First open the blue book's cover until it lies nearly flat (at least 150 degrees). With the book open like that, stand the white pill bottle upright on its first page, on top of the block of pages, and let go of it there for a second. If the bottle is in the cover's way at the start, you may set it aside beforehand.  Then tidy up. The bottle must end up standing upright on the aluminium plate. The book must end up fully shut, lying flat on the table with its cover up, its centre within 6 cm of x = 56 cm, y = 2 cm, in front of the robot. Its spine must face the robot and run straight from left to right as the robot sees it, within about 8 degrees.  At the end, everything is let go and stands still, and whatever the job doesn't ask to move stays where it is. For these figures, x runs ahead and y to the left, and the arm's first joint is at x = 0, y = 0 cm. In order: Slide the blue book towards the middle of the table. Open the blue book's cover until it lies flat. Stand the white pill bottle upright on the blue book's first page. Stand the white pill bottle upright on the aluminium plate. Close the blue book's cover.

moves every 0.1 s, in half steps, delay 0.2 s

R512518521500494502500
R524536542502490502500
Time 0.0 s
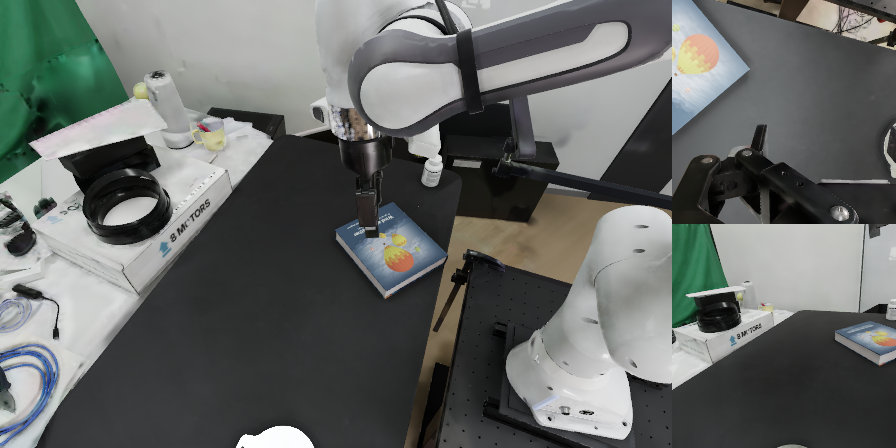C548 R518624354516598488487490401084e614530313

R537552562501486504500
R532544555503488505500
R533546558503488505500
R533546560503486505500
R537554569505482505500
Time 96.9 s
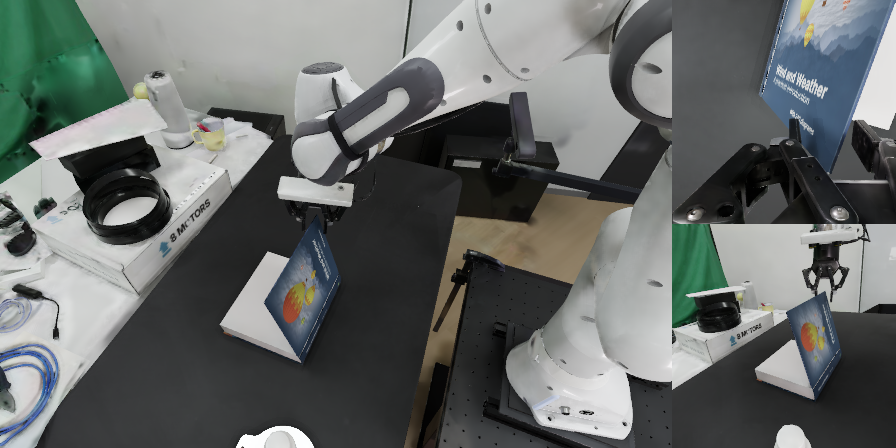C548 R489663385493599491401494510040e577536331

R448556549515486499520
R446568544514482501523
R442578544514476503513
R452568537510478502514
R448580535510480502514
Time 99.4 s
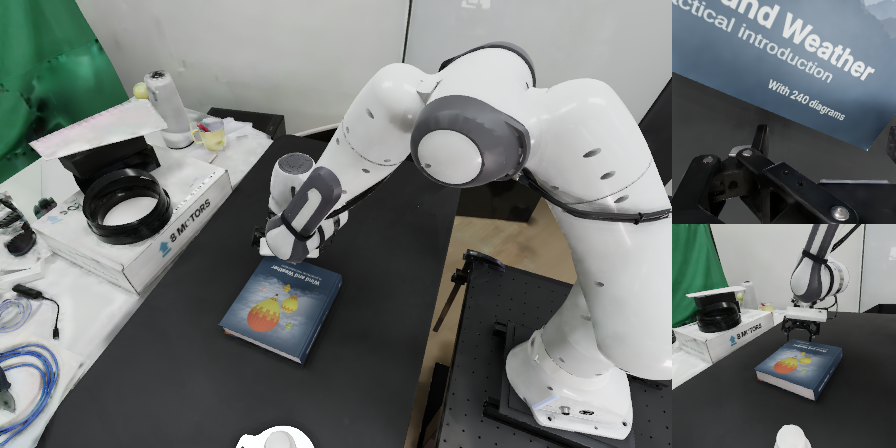C548 R464708402480597510402481490083e544567348

R471534511497496495500
R471534511497496495500
R478536510497496495500
R482536507497496495500
R487536506497496495500
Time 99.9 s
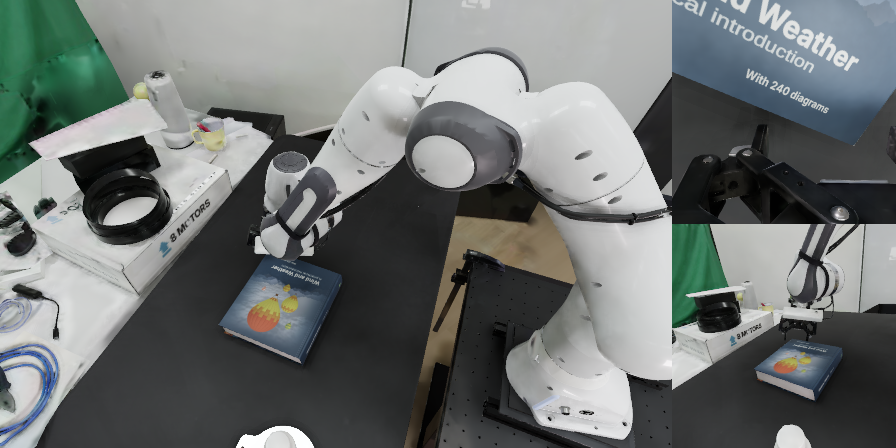C548 R460709403479597509403480490083e543569349

R491536504497498495500
R491534504497498495500
R491534502497498495500
R491528506
R489520506
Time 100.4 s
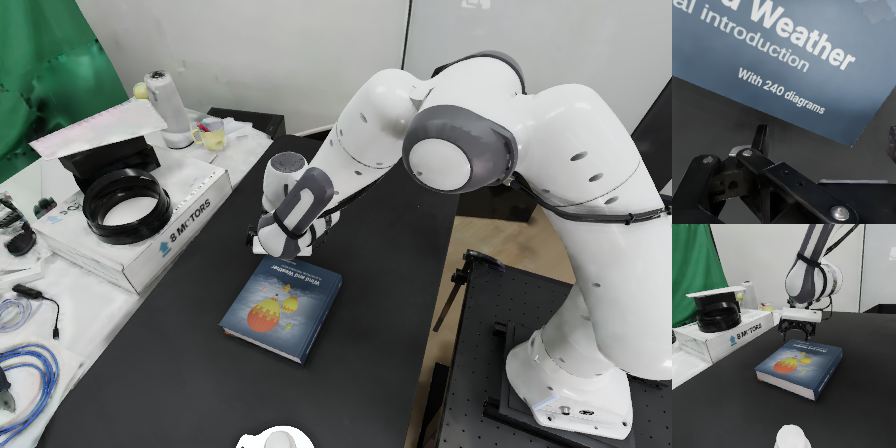C548 R460710403480598508402481490083e542570349

R491508506
R493500503
R498494500
R502492498
R506494499
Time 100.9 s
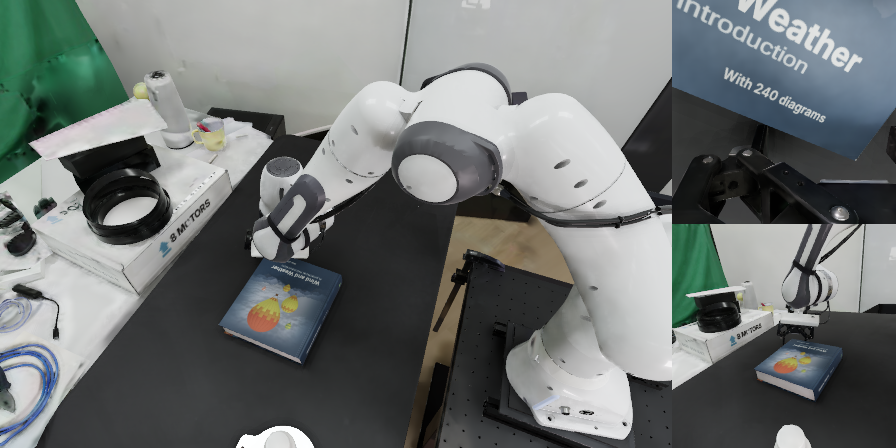C548 R458714404481598508402482489083e539574349

R506494499
R507496497
R505496497
R505496497
R505496497
R505496497
R505496497
R505496497
R505496497
R505496497
R505496497
R505498497
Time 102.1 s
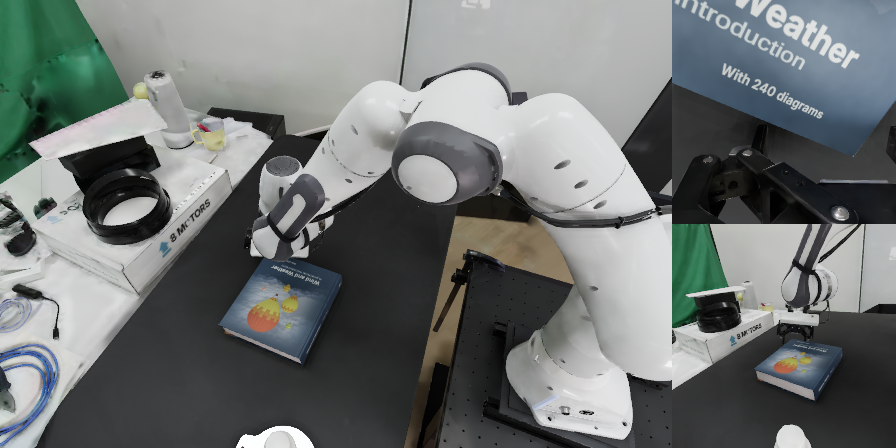C548 R458713405481598508402482489083e540574349

hold
hold
hold
hold
R496460501
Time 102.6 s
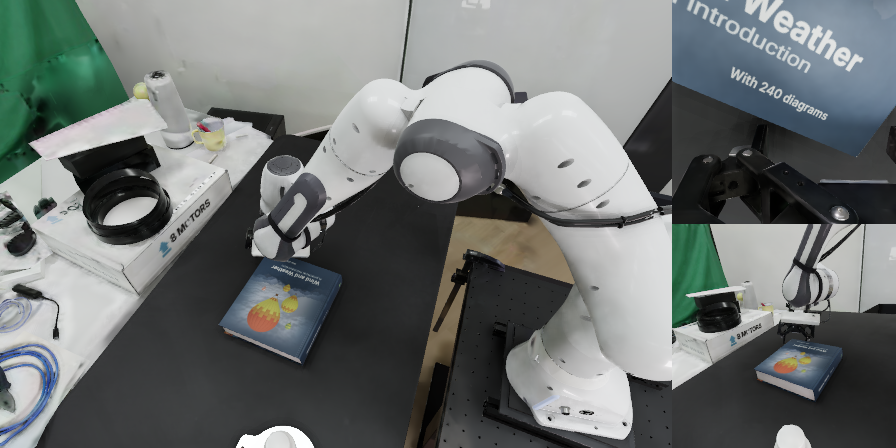C548 R459713404481598508402482489083e540572348

R493420503
R493384503
R498362502
R502358498
R505362497
R507408495
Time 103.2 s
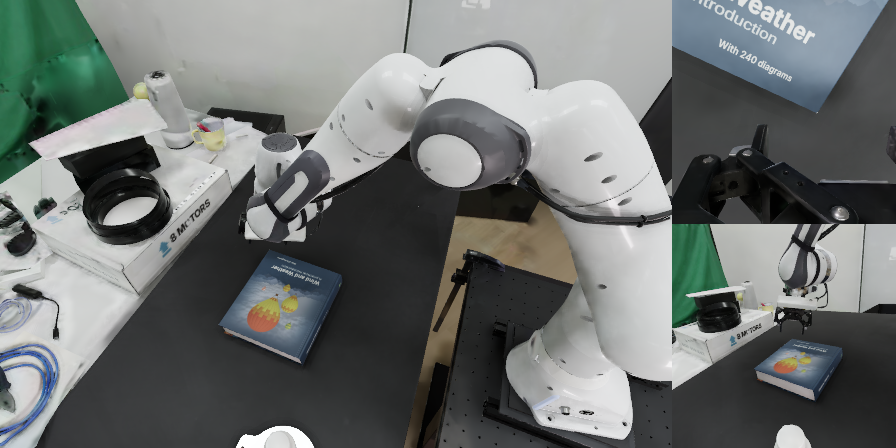C548 R456697405480598507403481489083e544565346

R507454497
R508490500
R505510503505500495500
R503512507505500495500
R498508510505500497500
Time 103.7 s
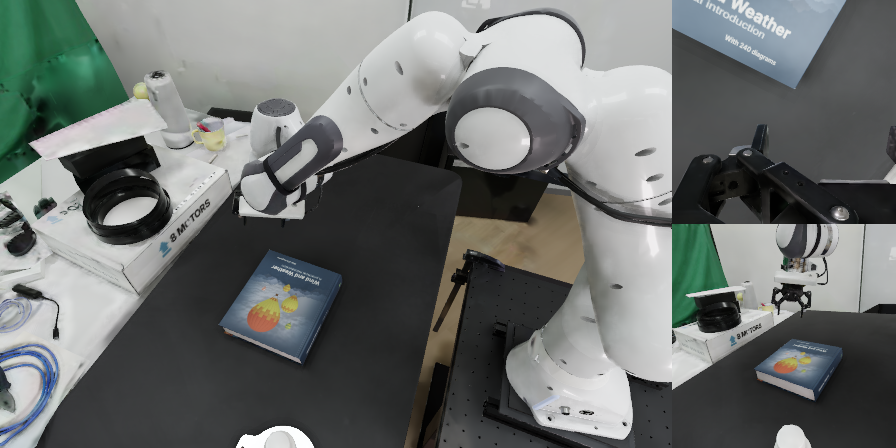C548 R457681404479598506403480489083e550555342

R496506509
R496506509
R495506507
R495506507
R493506507
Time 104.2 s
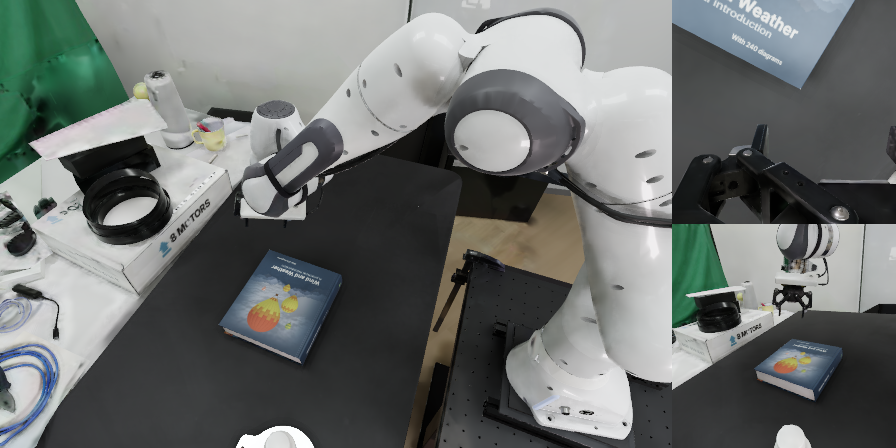C548 R458682404481598507402482488083e550555341

R491504506
R491500506
R491498504
R493498503
R498500502
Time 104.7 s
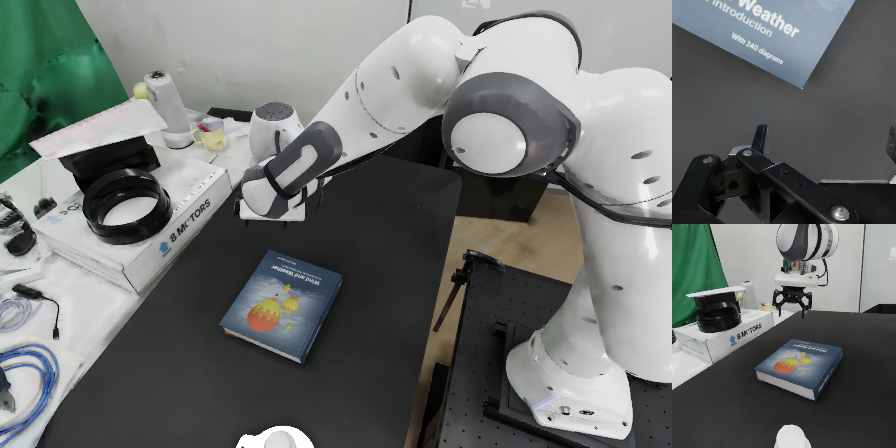C548 R458683404481598507402482488083e550556341

hold
hold
hold
hold
hold
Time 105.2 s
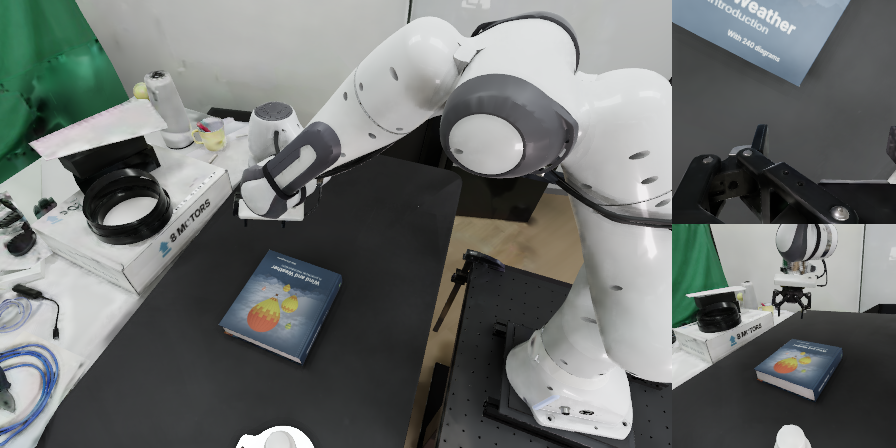C548 R457683405481598508402482488083e549556342

hold
hold
hold
hold
hold
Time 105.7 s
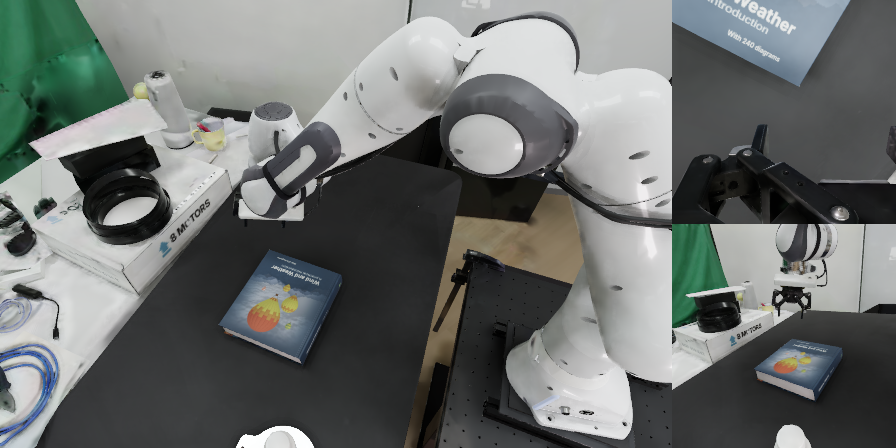C548 R457683405481598508402482488083e549556342

hold
hold
hold
hold
hold
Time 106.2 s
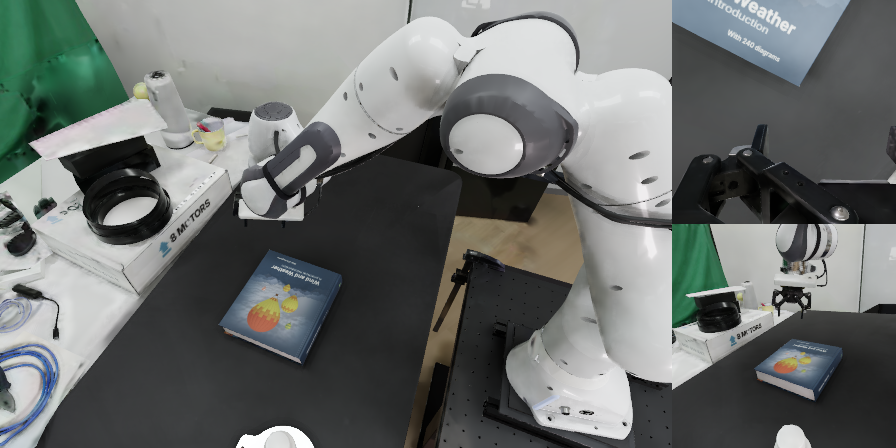C548 R457683405481598508402482488083e549556342

done
